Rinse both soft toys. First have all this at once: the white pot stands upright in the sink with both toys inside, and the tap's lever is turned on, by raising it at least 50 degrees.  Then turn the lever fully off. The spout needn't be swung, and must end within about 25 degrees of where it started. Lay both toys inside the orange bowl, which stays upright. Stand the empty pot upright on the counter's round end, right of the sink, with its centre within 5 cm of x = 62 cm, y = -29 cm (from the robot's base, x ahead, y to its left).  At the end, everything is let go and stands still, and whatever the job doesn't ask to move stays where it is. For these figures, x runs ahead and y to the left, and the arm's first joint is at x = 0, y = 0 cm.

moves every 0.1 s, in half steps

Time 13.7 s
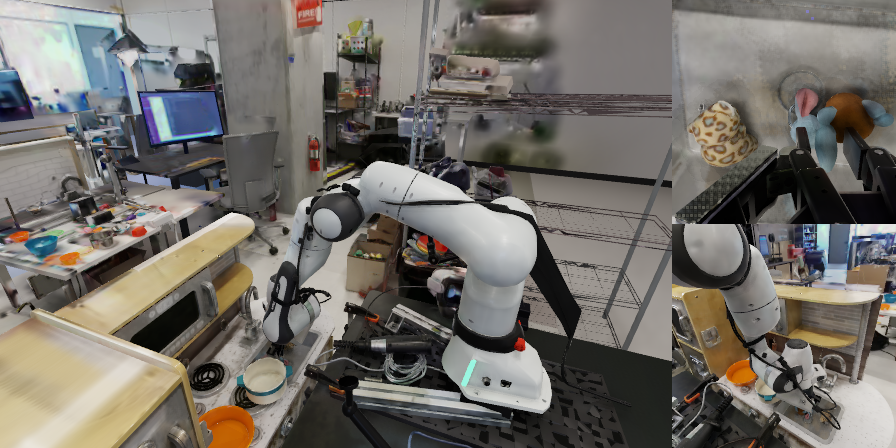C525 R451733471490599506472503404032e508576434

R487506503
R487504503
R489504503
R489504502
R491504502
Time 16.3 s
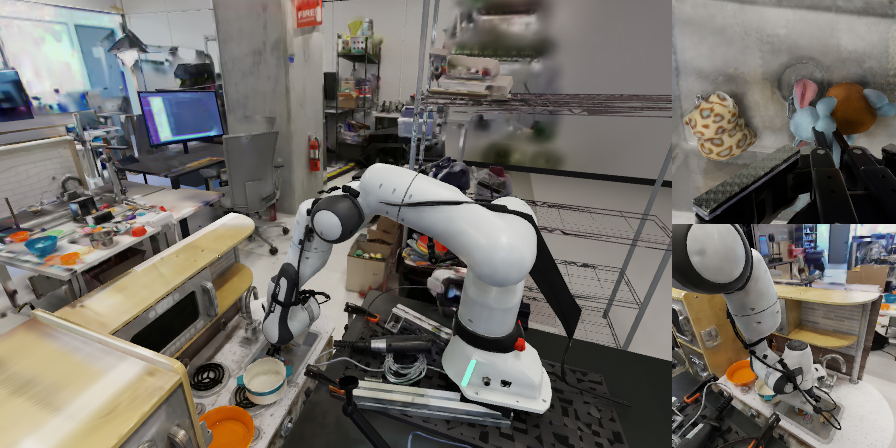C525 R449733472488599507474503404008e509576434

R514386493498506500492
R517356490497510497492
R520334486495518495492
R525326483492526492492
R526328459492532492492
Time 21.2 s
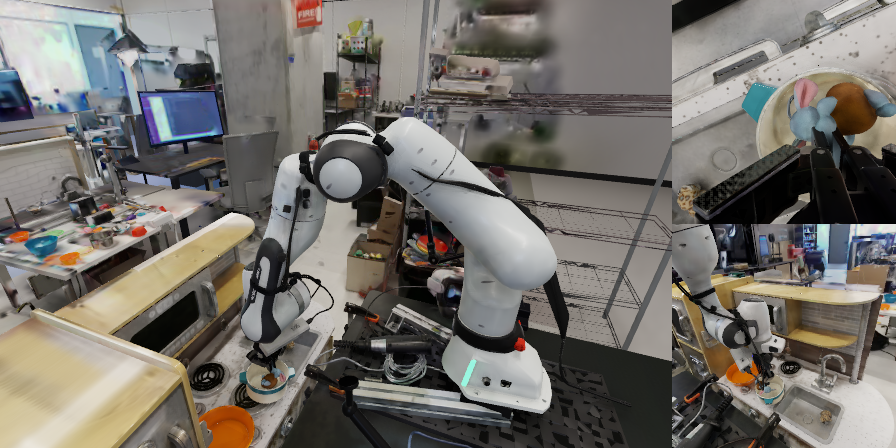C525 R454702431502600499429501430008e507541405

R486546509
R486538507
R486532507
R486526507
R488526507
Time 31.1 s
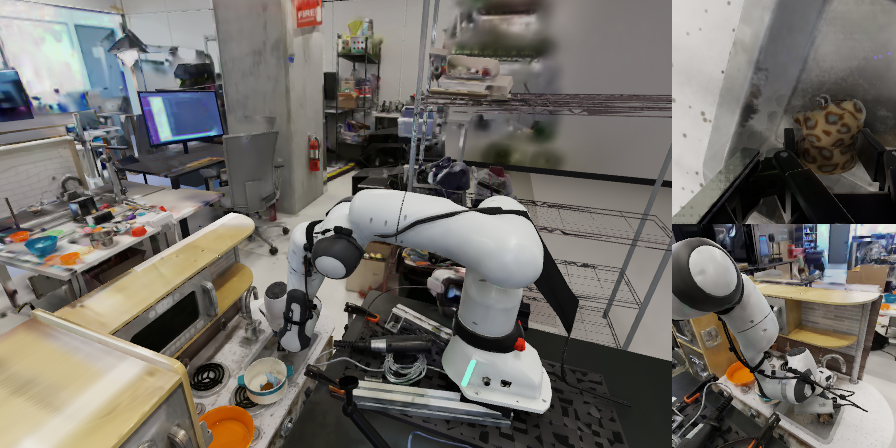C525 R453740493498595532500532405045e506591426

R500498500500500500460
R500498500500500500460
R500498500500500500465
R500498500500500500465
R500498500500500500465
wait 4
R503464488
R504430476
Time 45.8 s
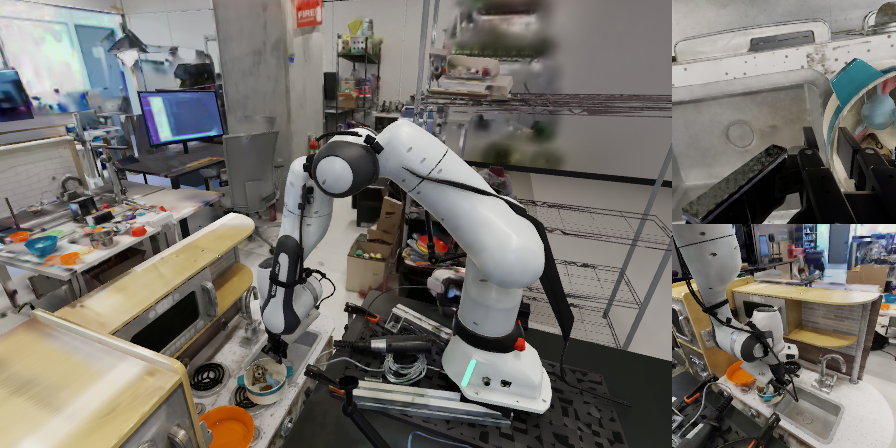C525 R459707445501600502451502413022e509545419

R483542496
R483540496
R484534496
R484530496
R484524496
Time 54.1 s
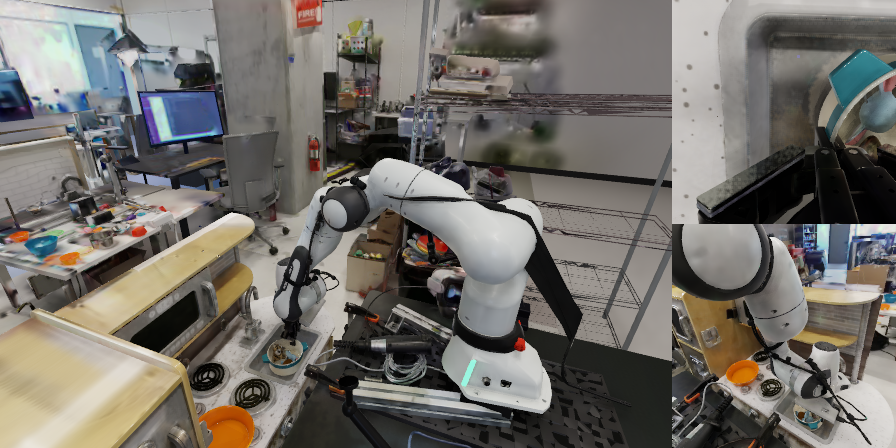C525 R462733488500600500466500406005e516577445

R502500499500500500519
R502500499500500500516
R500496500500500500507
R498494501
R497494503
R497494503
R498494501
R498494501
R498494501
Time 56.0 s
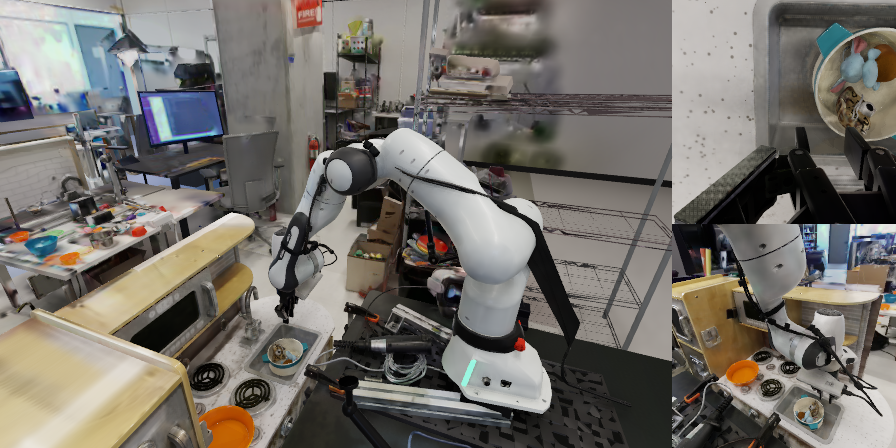C525 R459706490498600502466501406033e518554444

R528492478495500495500
R523502483495500495500
R518500486497498495500
R513498491
R505494495
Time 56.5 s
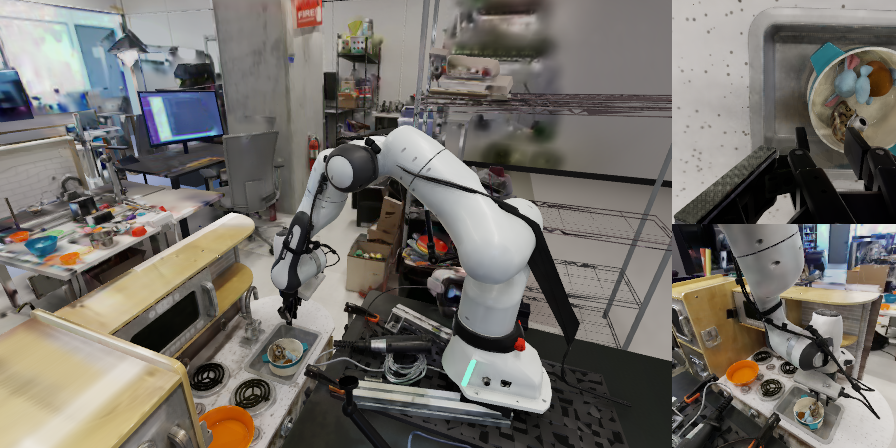C525 R462707488500600501466501406033e519552443

R502494499
R500494500
hold
hold
hold
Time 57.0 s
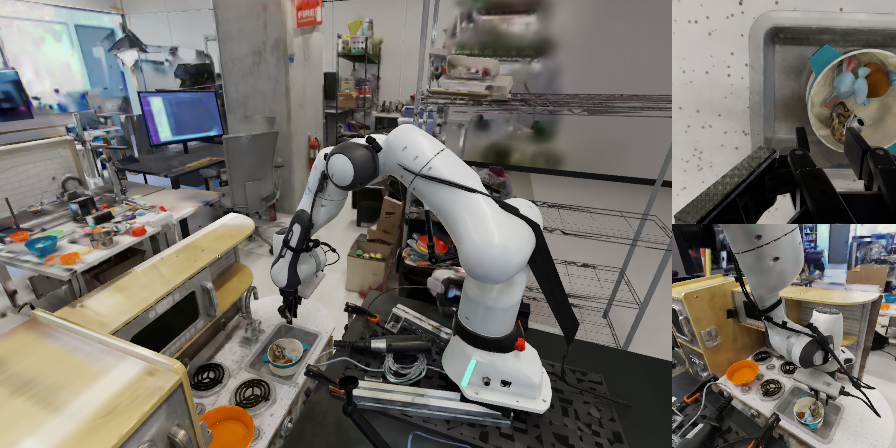C525 R462706488500600500467500406033e519552443

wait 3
Re500504502
R500504502498502501500e499506504
R501508504494502501500e501508504
R505512505491504502500e500514508
R504516509486506505500e502518511
R502520511484508506500e501524515
R497526512481508510500e500532516
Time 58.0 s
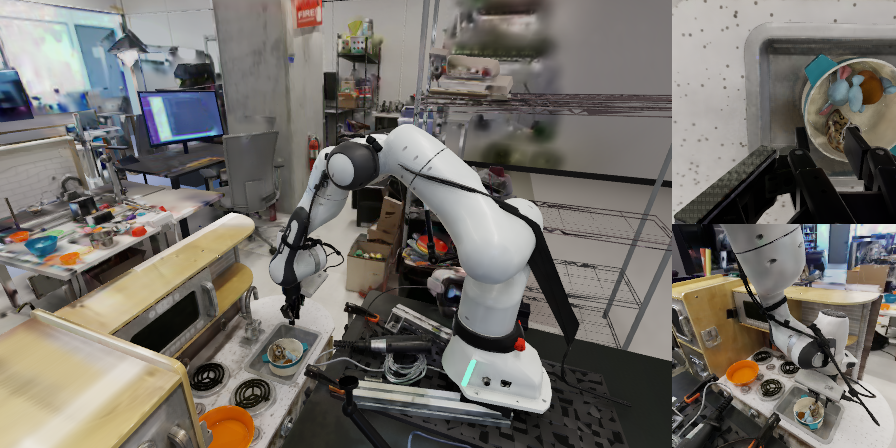C525 R464706487500600494465494407033e519552444

R491532512478508513500e500540518
R485536511477508517500e499546520
R479538509476508521500e501552523
R471538507475508525500e501554523
R463536508476510531500e503556523
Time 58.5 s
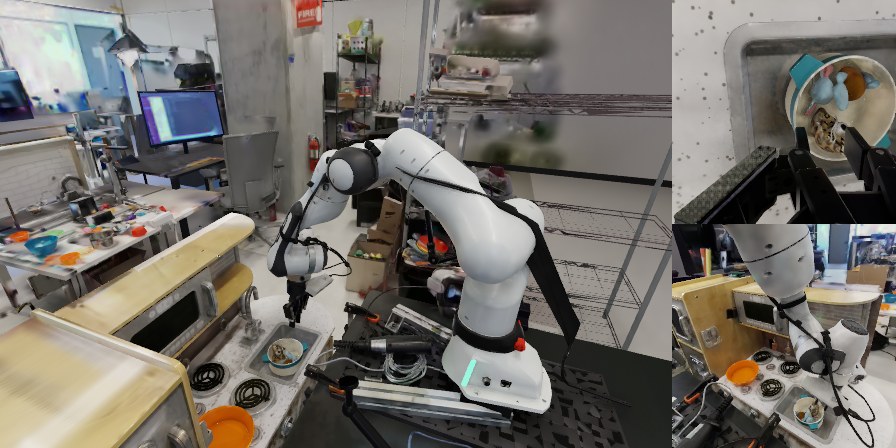C525 R464709486489597479462477411033e520556446

R453534509477510536500e505558524
R444530511480510540500e505560524
R435526515483510545500e506560524
R427522521486512550500e506562524
R423516529492512551500e508562525
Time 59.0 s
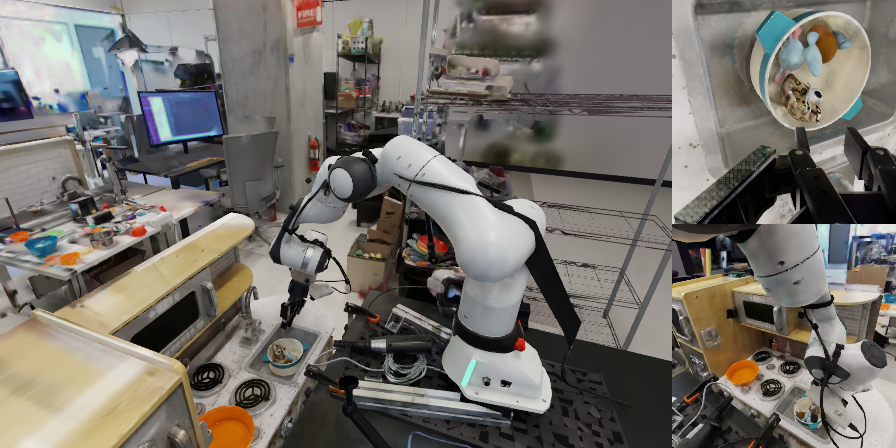C525 R455711486464588468466456417033e521561449

R421512536496514552500e509562523
R419506544499516553500e511560523
R420502551504516552500e511560521
R425498556508518551500e512558519
R432496562511518548500e510556519
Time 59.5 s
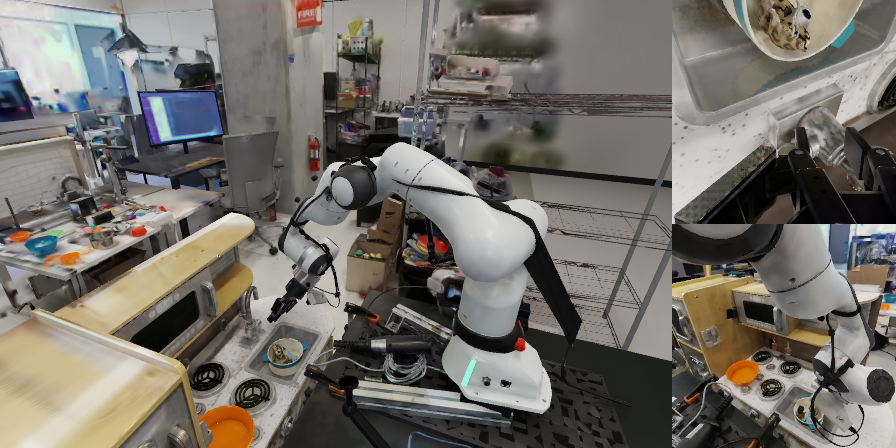C525 R441708491436571471475445420033e522567452

R439496564512518544500e510554517
R448496563513518538500e511552515
R454498561515518532500e509548513
R464502555514516528500e508544510
R472506547511514521500e506540508
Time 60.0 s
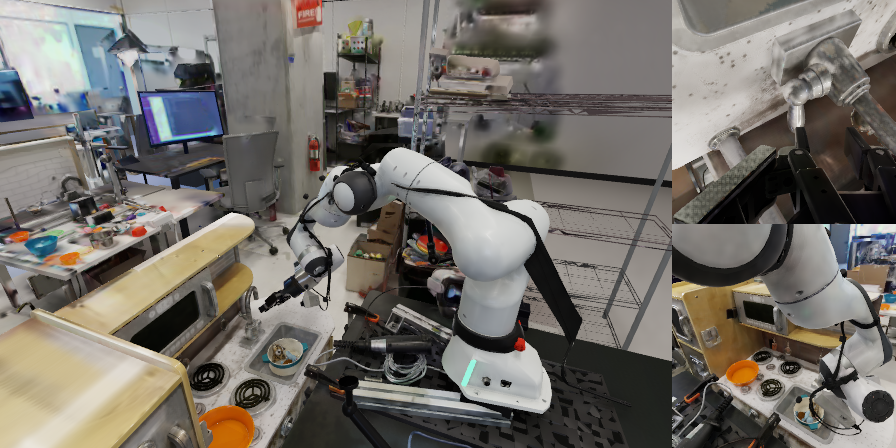C525 R433703499420557482480446418033e523571454

R483512537509512514500e504536507
R490516526506510510500e505532505
R495518521505508505500
R496520517503506505500
R498520516503506503500
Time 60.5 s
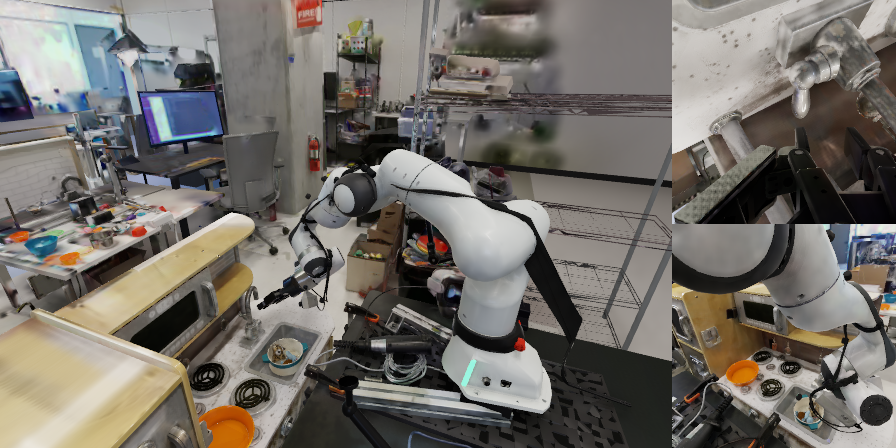C525 R431702501417554485480447417033e524573454

R500520516501506502500
R501520513
R502516511
R499508506
R497502503
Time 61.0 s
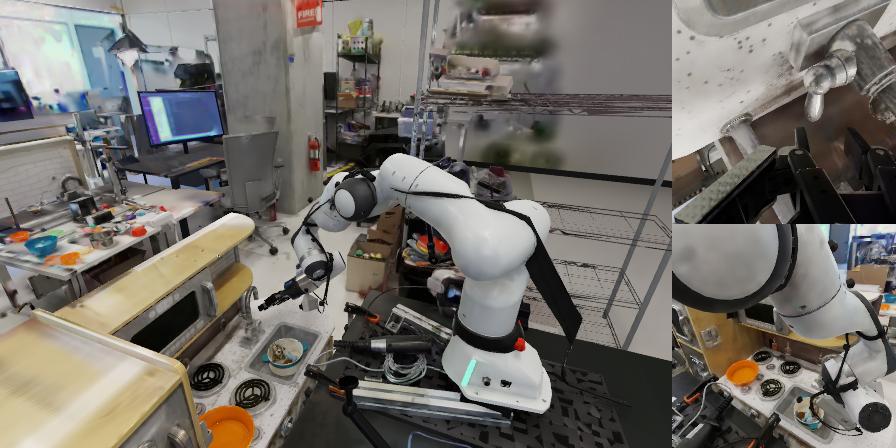C525 R431705503416553487479447418033e524576455

hold
hold
hold
hold
R502500499
R503500497
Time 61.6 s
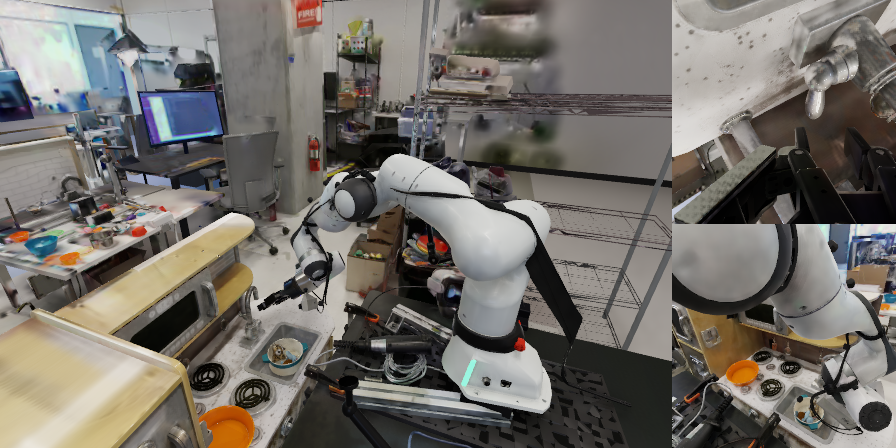C525 R431705504416553487479447418033e524576455

hold
R503500497
R503498497
R489506495
R475514494
R461524491
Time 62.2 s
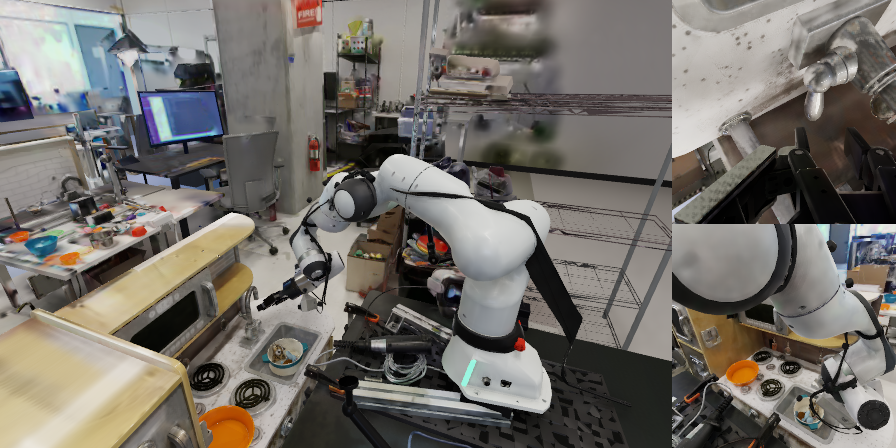C525 R430705503416553488479448417033e524577454

R451534490
R452540493
R456542495
R469534501
R472530506
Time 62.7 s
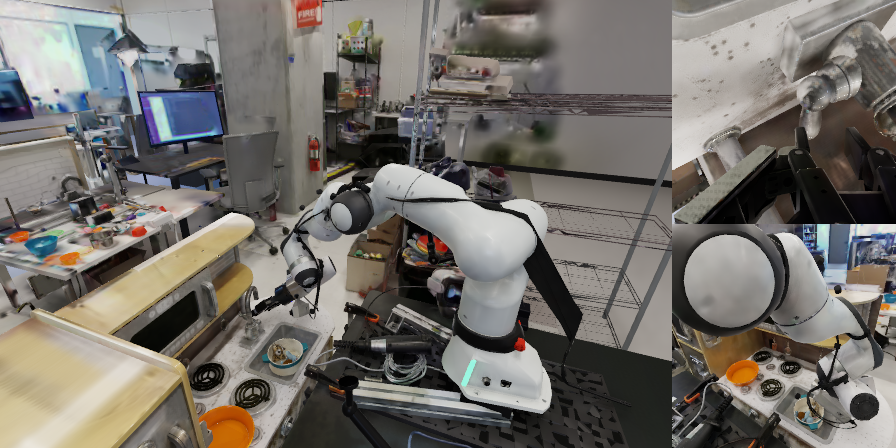C525 R423710500417554487479448417033e521583451

R476526506
R478522507
R478522505
R479522503
R481520502
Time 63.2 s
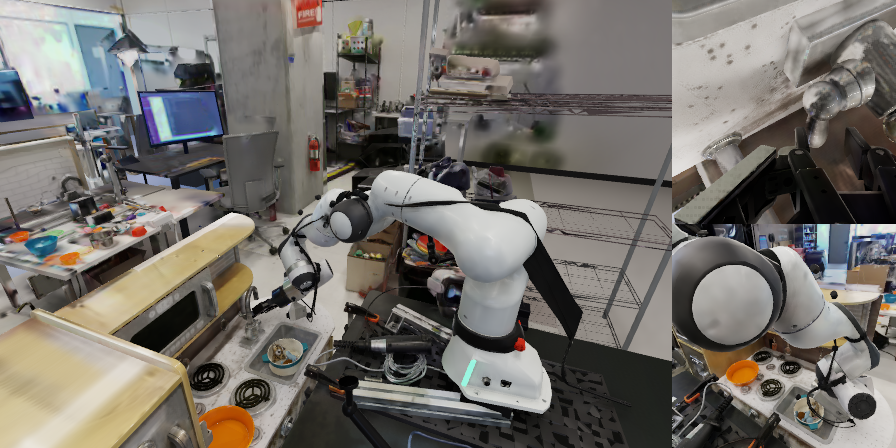C525 R420712500416553488479448417033e521588450

R481520502
R483520502
R487518503
R489516502
R493512502
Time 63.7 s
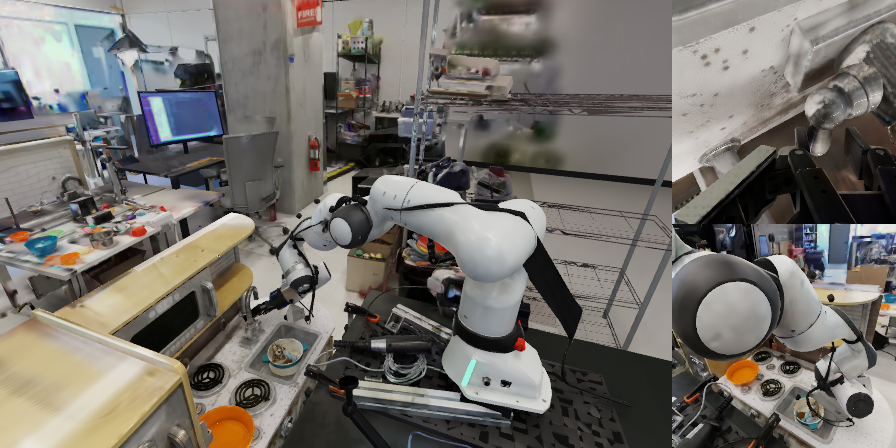C525 R418714499416553488479448417033e521591449

R495510503
R495508503
R495508503
R498508501
R500508500
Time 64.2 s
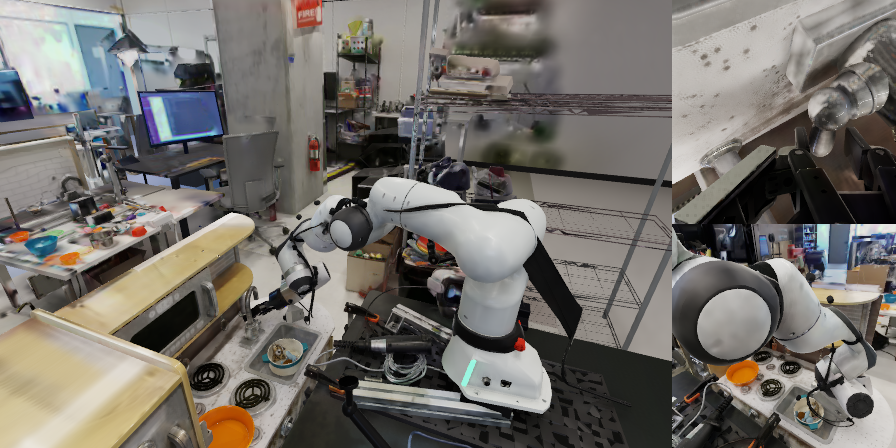C525 R417714500416553488479447418033e521592449

R500506500
hold
hold
hold
R502500500500498500467
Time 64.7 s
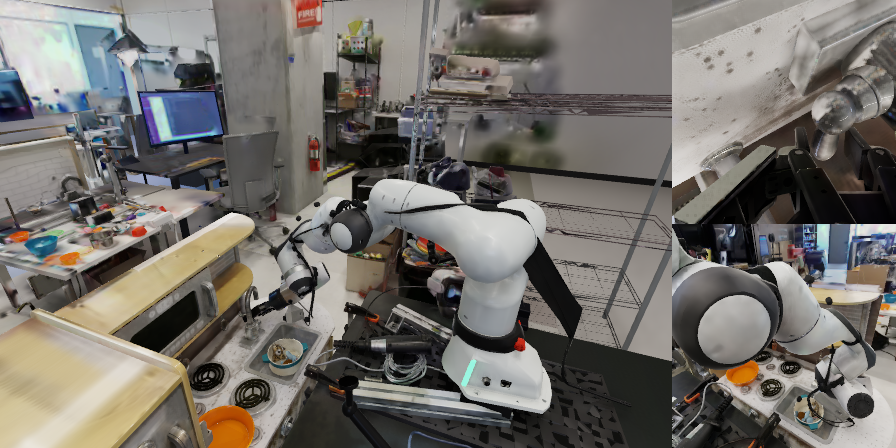C525 R417715500416553488479447418031e521594449

R502500500500498500467
R502500499500498500471
R500500498500500500480
R500500498500500500481
R500500498500500500481
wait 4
R500498498504498501490
R503494497506496501490
R503492497512492503490
R505488497516490504490
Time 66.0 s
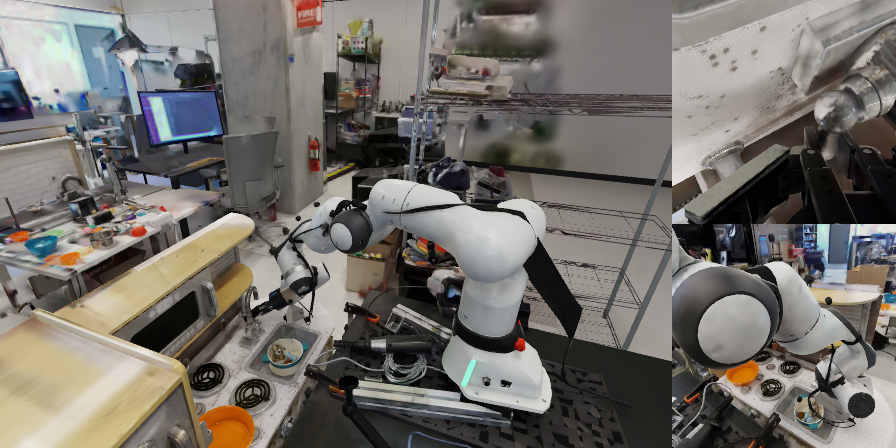C525 R417715500417554487480449416019e521593449

R507480496521486505490
R512474495526482504490
R516468494530480505490
R521464491532480506490
R527462490534480506490
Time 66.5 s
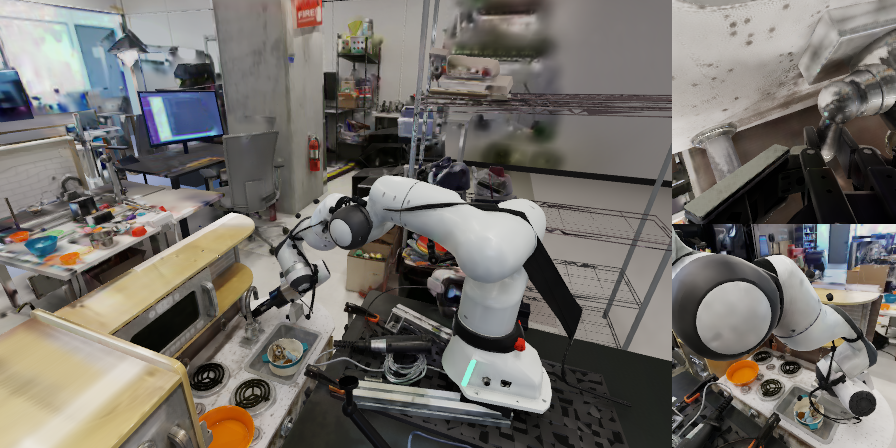C525 R418713500417554487489462408020e520591449

R531460489533480508490
R534462488529482507490
R536466486525482506490
R536470486521484505490
R536472486517486504490
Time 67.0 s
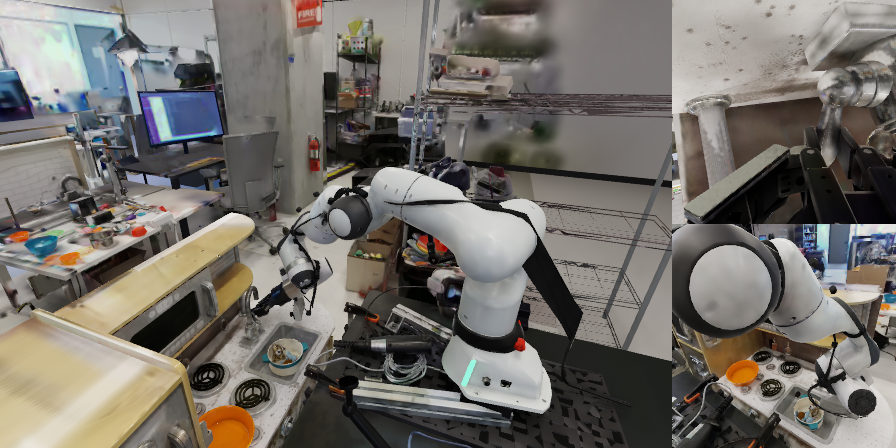C525 R420710499417554487500477403020e520585450

R534476486513490505490
R532480487511492505490
R530482489507494504490
R528484488505496503490
R525486490
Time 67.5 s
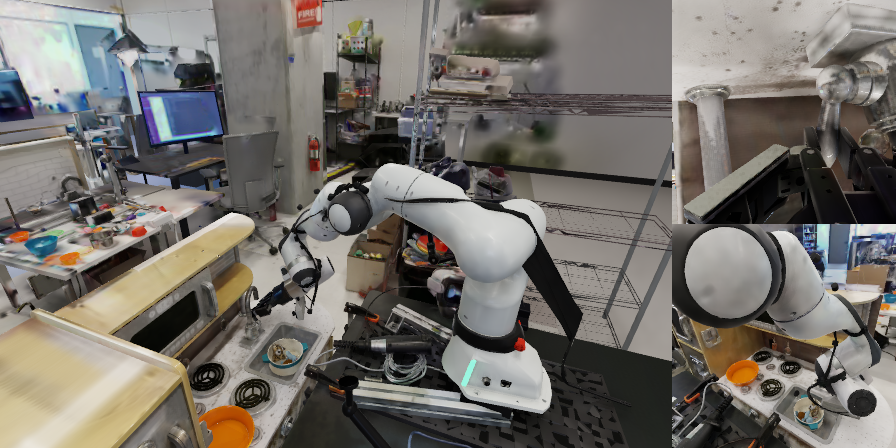C525 R422708499417554488503483402020e520582450

R525486490
R523486489
R521488491
R518492492
R512494493
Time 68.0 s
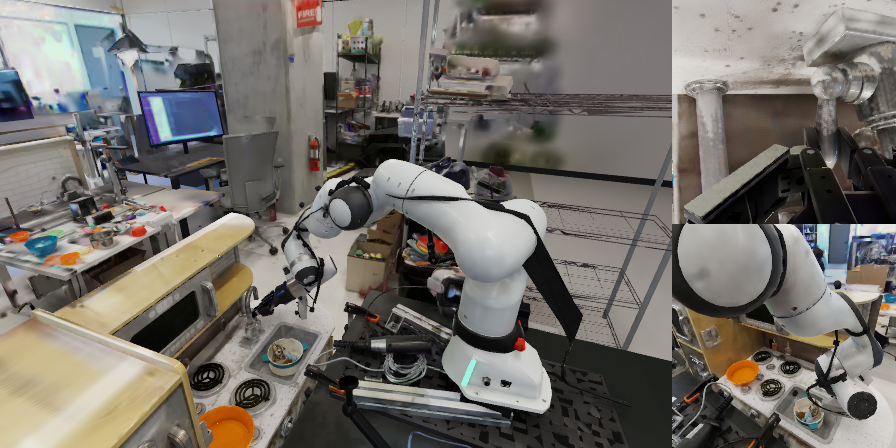C525 R424707498416553487506485401020e520579451

R507496496
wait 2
R494502499
R494502499
R494502501
R494502501
R494502501
R494502501
R494502501
